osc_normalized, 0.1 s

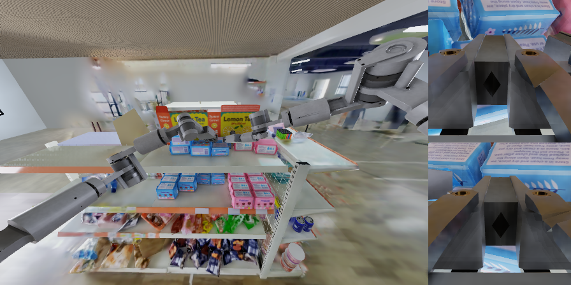R 825 -58 451, 81 37 -45, 32 -93 -18, 0. L 828 7 452, 70 -36 -61, -25 -93 26, 0. Base. Camera 96 -1 792, 90 2 -44, 1 -100 -1

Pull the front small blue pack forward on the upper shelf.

[0.027, -0.007, -0.018, -0.005, -0.007, -0.002, 1.00, 0.006, -0.001, -0.040, 0.000, 0.000, 0.000, 1.00, 0.000, 0.000, 0.000]
